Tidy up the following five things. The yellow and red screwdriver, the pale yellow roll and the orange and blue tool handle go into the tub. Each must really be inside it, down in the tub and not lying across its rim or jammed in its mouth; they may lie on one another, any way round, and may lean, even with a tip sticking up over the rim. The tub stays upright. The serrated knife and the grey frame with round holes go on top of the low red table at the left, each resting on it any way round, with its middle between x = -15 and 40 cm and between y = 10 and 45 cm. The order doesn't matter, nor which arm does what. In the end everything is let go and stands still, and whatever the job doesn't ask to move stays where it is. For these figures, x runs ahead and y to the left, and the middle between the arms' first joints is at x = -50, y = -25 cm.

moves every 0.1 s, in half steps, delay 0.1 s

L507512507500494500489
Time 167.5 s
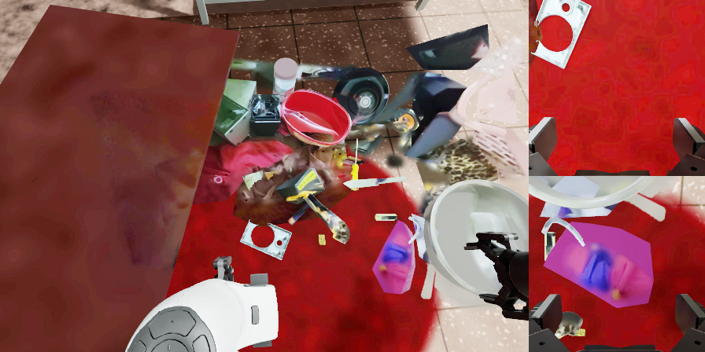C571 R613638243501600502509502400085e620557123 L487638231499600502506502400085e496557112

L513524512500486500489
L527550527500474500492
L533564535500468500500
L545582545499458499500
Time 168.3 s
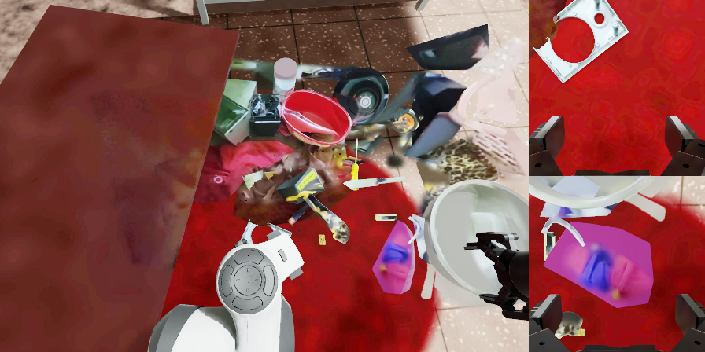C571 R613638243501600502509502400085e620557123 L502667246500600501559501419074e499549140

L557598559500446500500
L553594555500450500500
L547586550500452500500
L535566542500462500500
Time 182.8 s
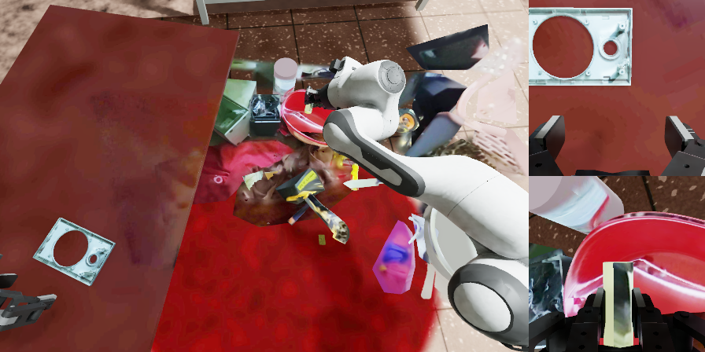C571 R543679373467585540589542484019e605613238 L406615236500600500592500462074e488548148

R503500503
R503500503
R503500503
hold
hold
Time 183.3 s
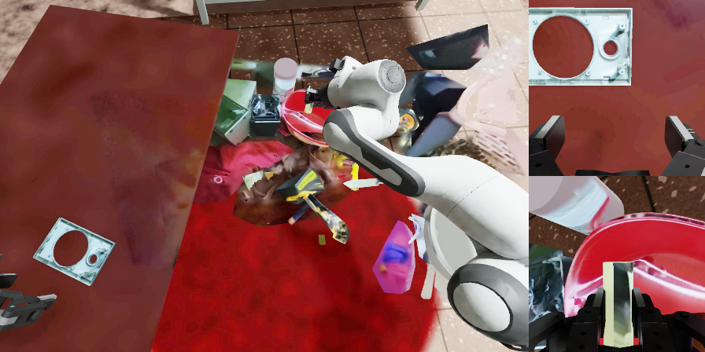C571 R543679373467585540589542484019e605613238 L406615236500600500592500462074e488548148

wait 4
R499518499
R496536499500502500490
R493568499501504499490
R492586501504506498490
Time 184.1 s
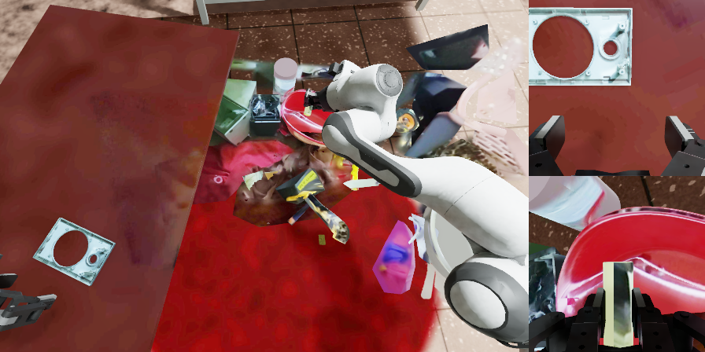C571 R543684373467585540589542483019e605616239 L406615236500600500592500462074e488548148

R492592501
R496588502
R500564503
R499546501
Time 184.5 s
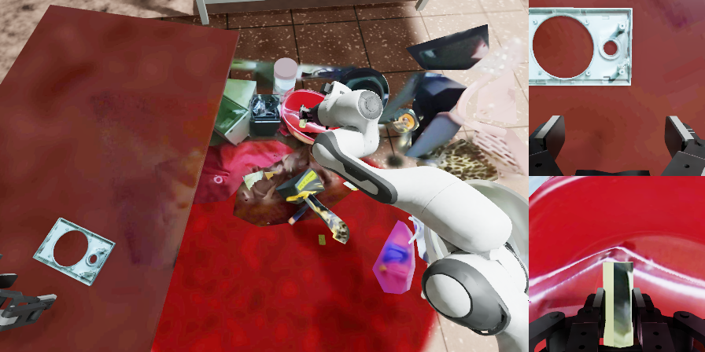C571 R541703372468585542589542482019e602626240 L406615236500600500592500462074e488548148

R497528500
R499522501
R500512503501500499518
R500504503501500499518
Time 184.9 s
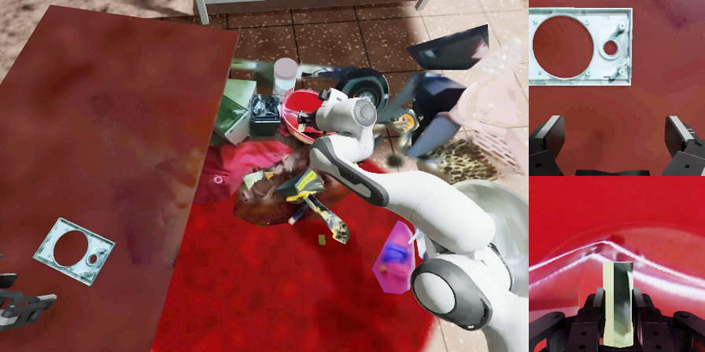C571 R541709372468585542589542482019e601631239 L406615236500600500592500462074e488548148

R499498501500500500518
R500498500500500500511
hold
hold
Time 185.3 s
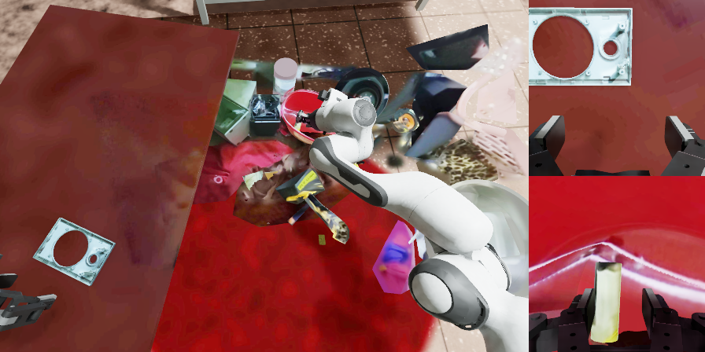C571 R541709373468585542589542482037e600632239 L406615236500600500592500462074e488548148

hold
hold
hold
hold
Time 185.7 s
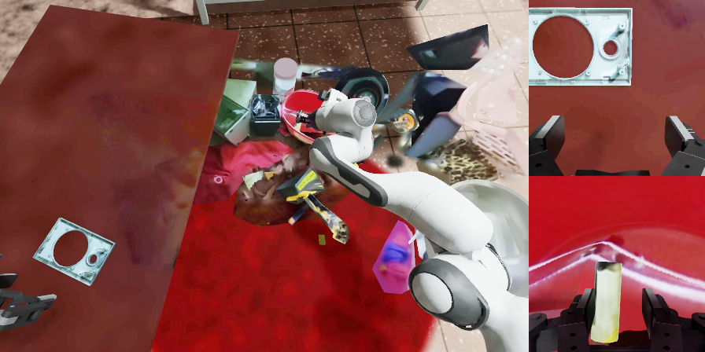C571 R541709372468585542589542482037e600631239 L406615236500600500592500462074e488548148

hold
R500476500
R500454500
R501436499497504500500
R507440495493508502500
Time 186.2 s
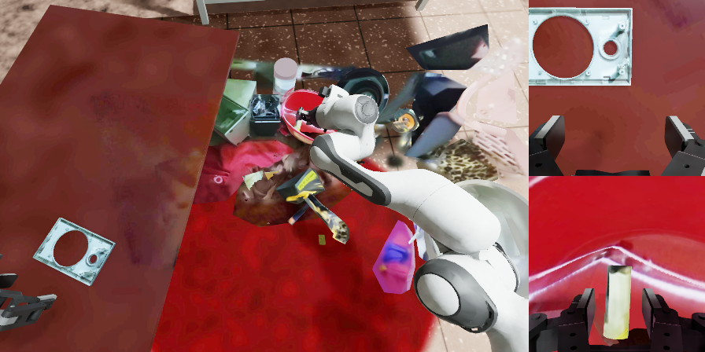C571 R541703373468585543589542482037e601627239 L406615236500600500592500462074e488548148

R520440483487516502509
R532434473482522503509
R558420453476530500507
R571414440473534503500
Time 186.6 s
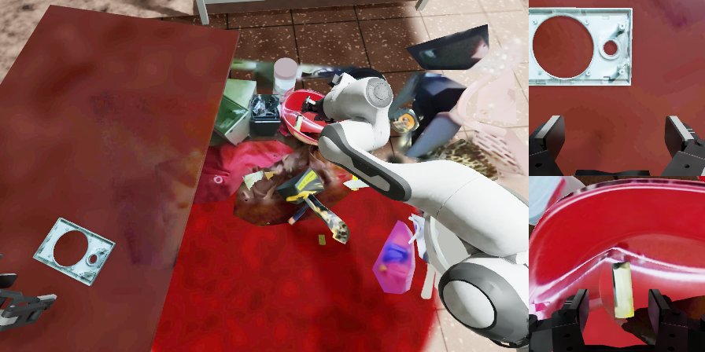C571 R546689369472588538584541466046e605611238 L406615236500600500592500462074e488548148

R590440425472538502500
R597466418472540502500
R600502415474540499500
R595516416477540499500
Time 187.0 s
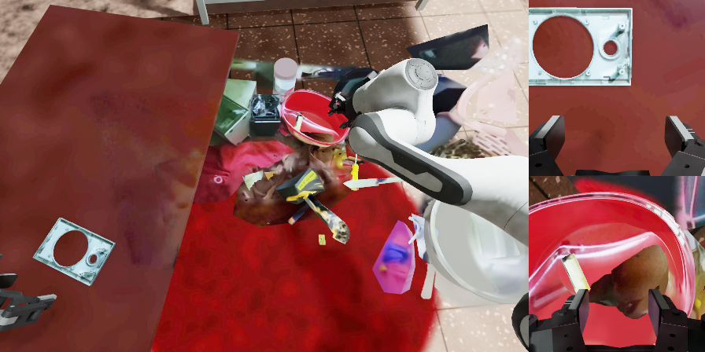C571 R565678355481595526569532435046e613589230 L406615235500600500592500462074e488548148

R595530416479538497500
R596536419480536496500
R594538421481538494500
R591538421481538494500
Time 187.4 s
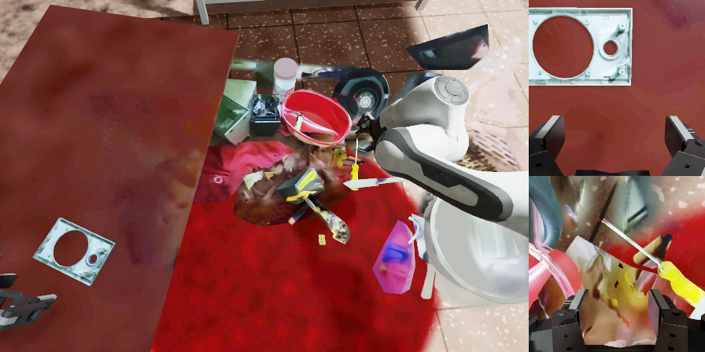C571 R587684338489598515547518414046e618577222 L406615235500600500592500462074e488548148

R589536424483536493500
R587536425483536493500
R573530439487530494500
R558524450490522494500
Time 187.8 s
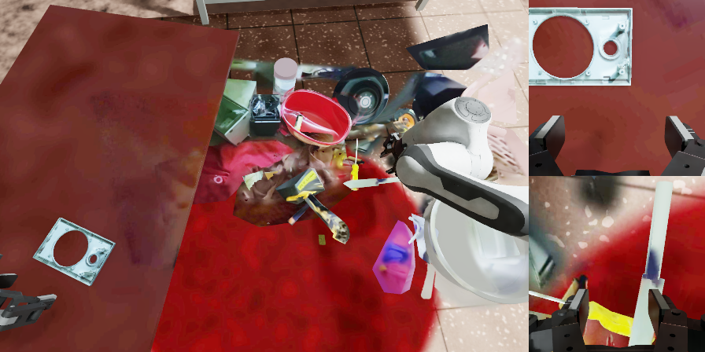C571 R606692322497600504522504403046e621572217 L406615235500600500592500462074e488548148

R532514470494514495500
R516508482497508497500
R501502496
hold
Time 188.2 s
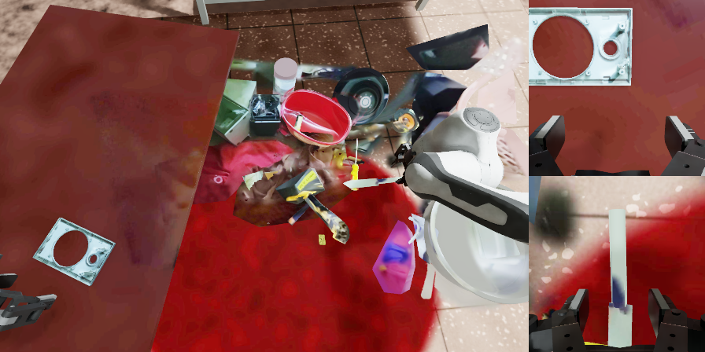C571 R614695316499600500512500401046e622570215 L406615235500600500592500462074e488548148

hold
hold
hold
hold
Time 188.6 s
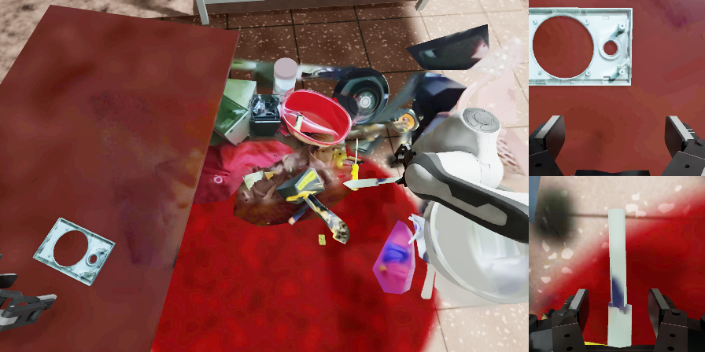C571 R613695316499600500512500401046e622570215 L406615235500600500592500462074e488548148

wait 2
R500520500
R500538500
R499568501
R499580501
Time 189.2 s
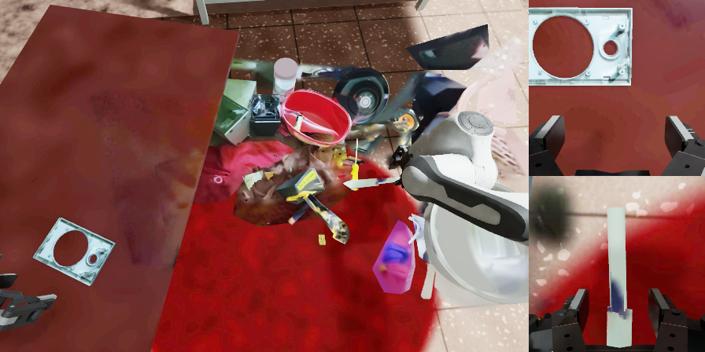C571 R613700316499600500512500401046e622572217 L406615235500600500592500462074e488548148

R499568501
R500548503
R502524504
R501520501
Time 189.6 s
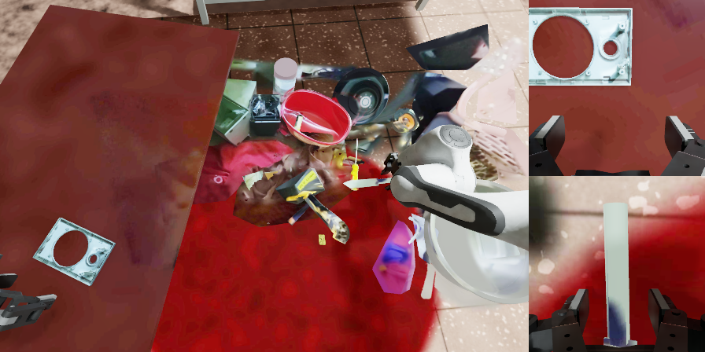C571 R613713316499600500512500401046e622578223 L406615235500600500592500462074e488548148

R501512501500500497460
R501504501500500497460
R500496503500500500460
R501496499500500500466
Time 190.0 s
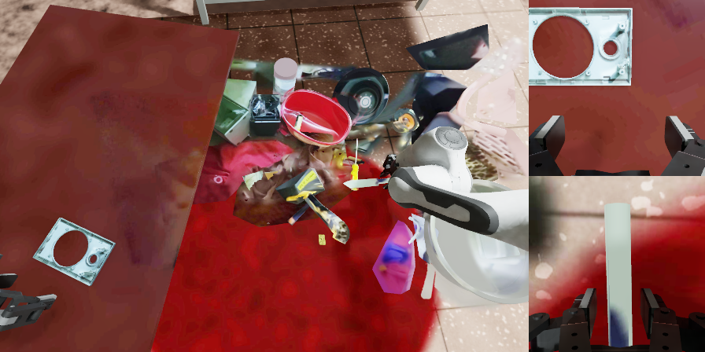C571 R613715316500600500513500401030e622580224 L406615235500600500592500462074e488548148

R501498499500500500475
R500498497500500500483
R500498500500500500483
R500498500500500500483
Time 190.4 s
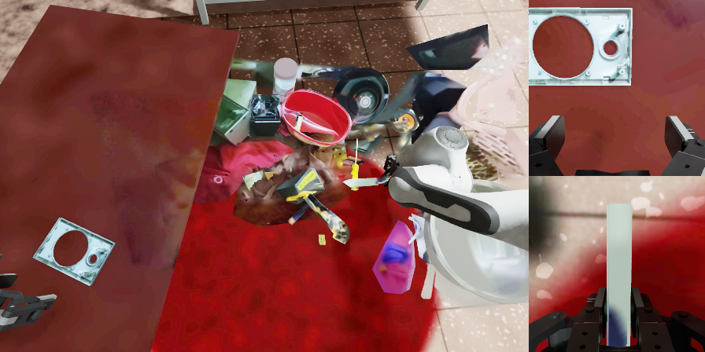C571 R613714316500600500512500401017e622579223 L406615235500600500592500462074e488548148

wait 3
R500480500
R500462500
R484450494500496500490
R467456486500490503490
R432454474502484504490
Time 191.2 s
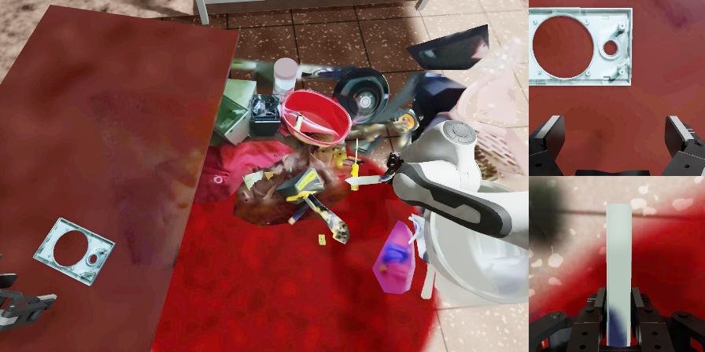C571 R611707315500600500515500401017e621575220 L406615235500600500592500462074e488548148

R416444468503480503490
R397430462503478503490
R394430460503478503490
R396436461503478503490
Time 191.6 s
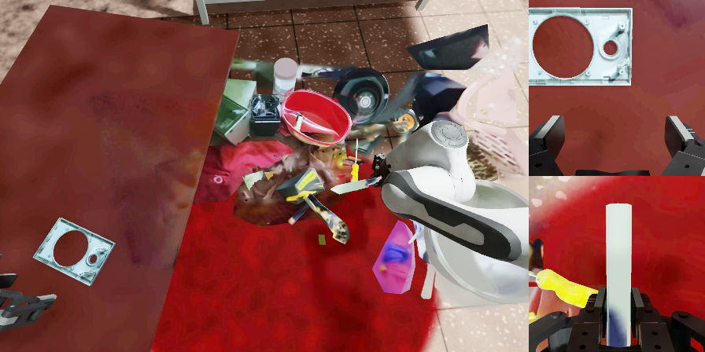C571 R592694309498600502530503405017e616567212 L406615235500600500592500462074e488548148

R397438462503478503490
R394436463503478503490
R394434463503478503490
R397434462503478503490
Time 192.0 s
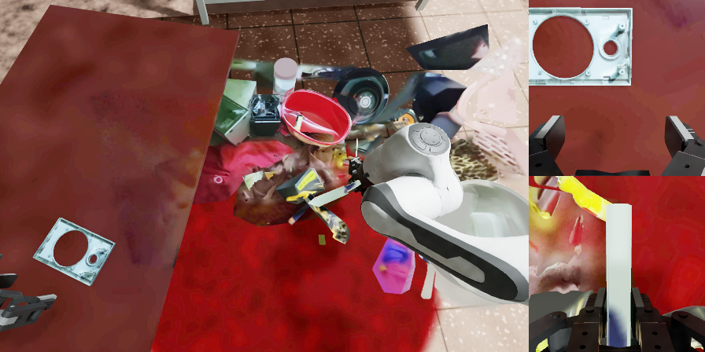C571 R570681301495600504546506411017e611561202 L406615235500600500592500462074e488548148

R394436463503478503490
R396436464503478503490
R394436465504478501490
R394434465504476501490
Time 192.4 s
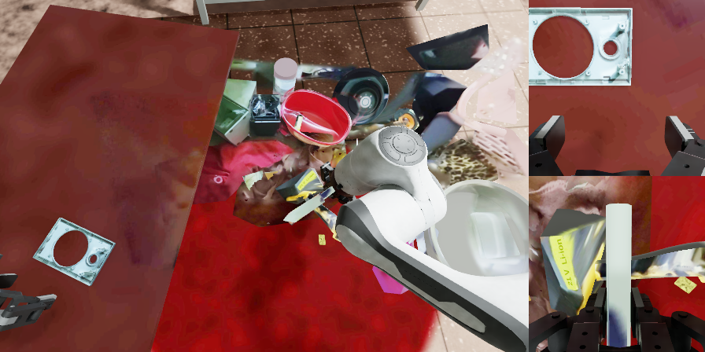C571 R547667293493600506560509420017e606557195 L406615235500600500592500462074e488548148

R394434465504476501490
R396434467503478500490
R396436467504478501490
R393438467504478501490
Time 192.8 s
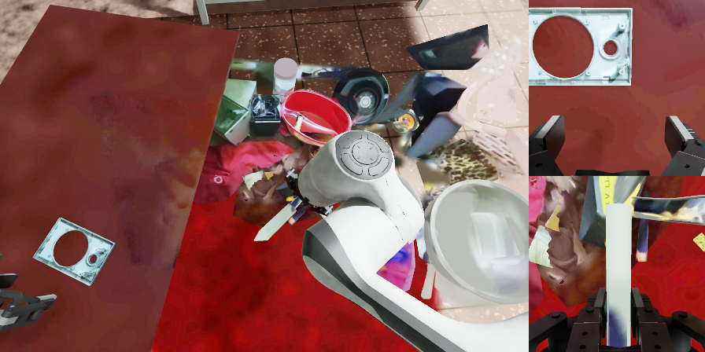C571 R521651284490599508574513434017e602556191 L406615235500600500592500462074e488548148

R392442466504478501490
R390450467504478498490
R385456467506478500490
R380466466506478500490
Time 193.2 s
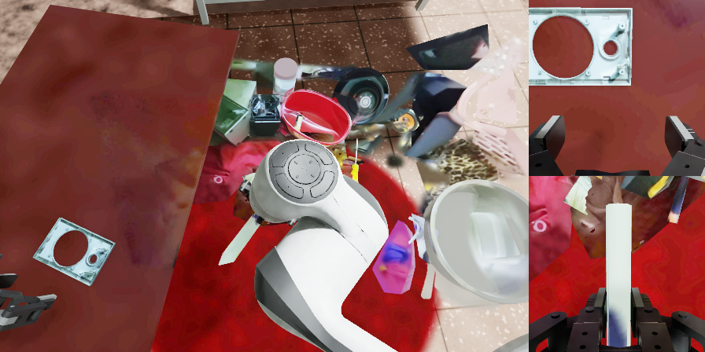C571 R501641276488599509583515447017e597558192 L406615235500600500592500462074e488548148

R380472466506478500490
R380482466506478500490
R377486466507478501490
R376496465507480501490
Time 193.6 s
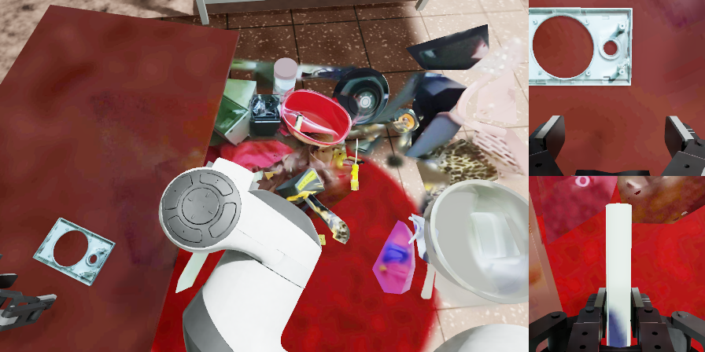C571 R476636267485598511591518464017e586565197 L406615235500600500592500462074e488548148

R375498467507480498490
R388504470507482498490
R399506478506484500490
R437514490503490500490
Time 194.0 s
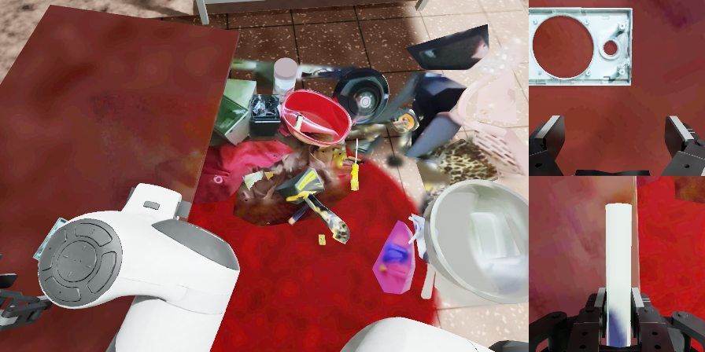C571 R451637258484598513596519479017e571577201 L406615235500600500592500462074e488548148

R465520501503494500490
R491524508
R496524507
R502516504500502500525
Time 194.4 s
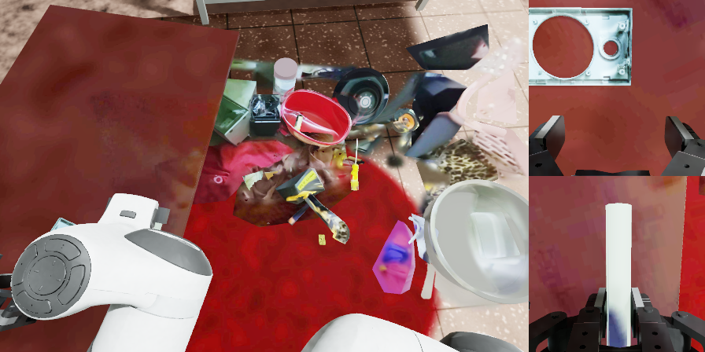C571 R444641257483598513597519484017e565583201 L406615235500600500592500462074e488548148

R502506507500502500525
R502498507501502501525
R500498506500502500518
R502500504500502500509
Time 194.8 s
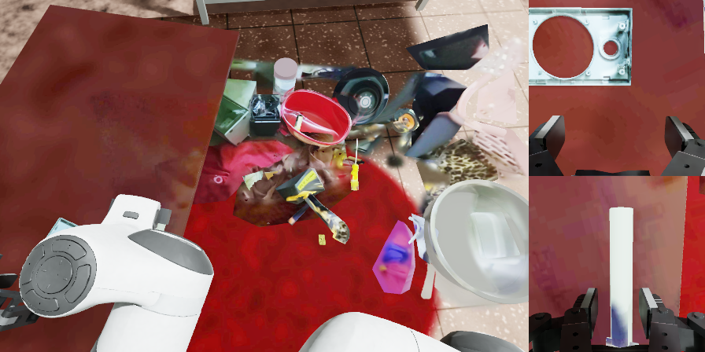C571 R444643257483598513597519484037e565583201 L406615235500600500592500462074e488548148

R500500506
R499502504
hold
hold
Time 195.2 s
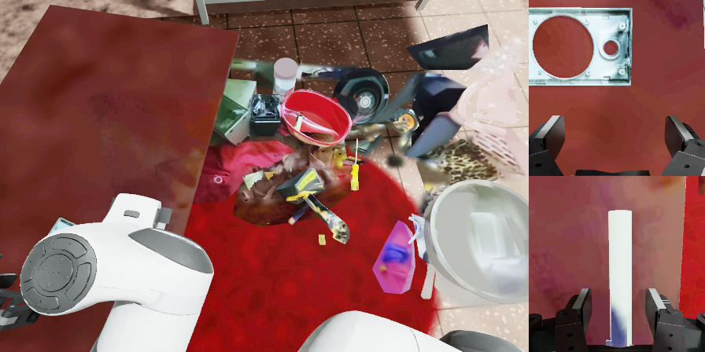C571 R444643257483598513597519483042e565584202 L406615235500600500592500462074e488548148

hold
hold
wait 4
R505482497
R510464495
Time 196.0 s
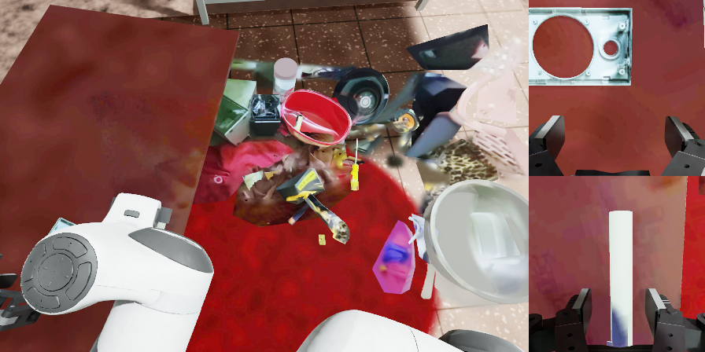C571 R444643258483598513597519483042e565583201 L406615235500600500592500462074e488548148

R534454501500506497500
R556460506498510496500
R585476516497514495500
R598482520497516495500
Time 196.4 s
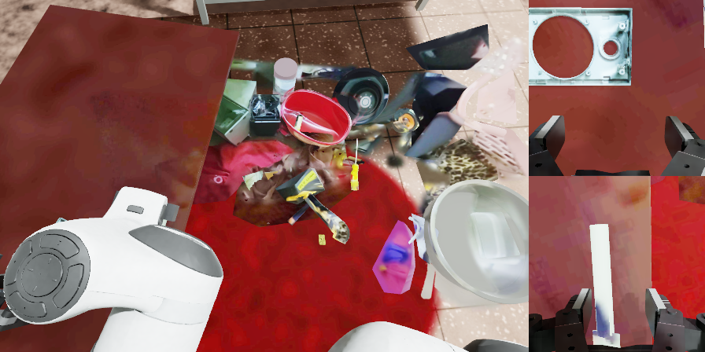C571 R452634259486598514596516477042e570577200 L406615235500600500592500462074e488548148

R608514523498518493500
R611544526498522493500
R607578527498522493500
R600584529500520494500
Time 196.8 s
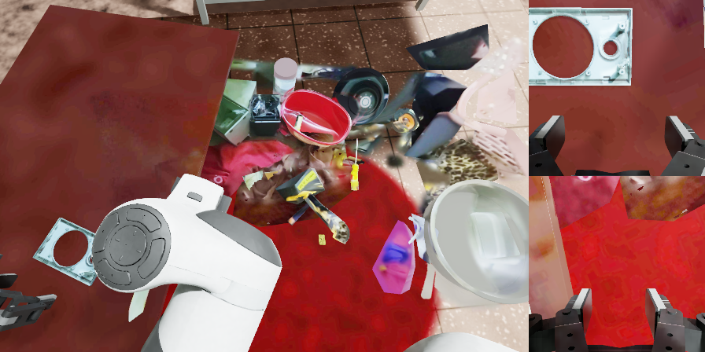C571 R474639264495599514592510463042e582567197 L406615235500600500592500462074e488548148

R592588525500520494500
R591592524500520494500
R588594527501520496500
R588594530502520494500
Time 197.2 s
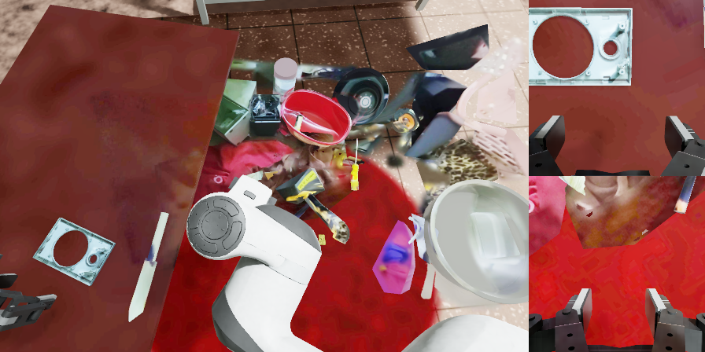C571 R496660271502599513585505448042e589563197 L406615235500600500592500462074e488548148

R588592527502520494500
R587592529502520494500
R587594531502520494500
R587594531504520493500
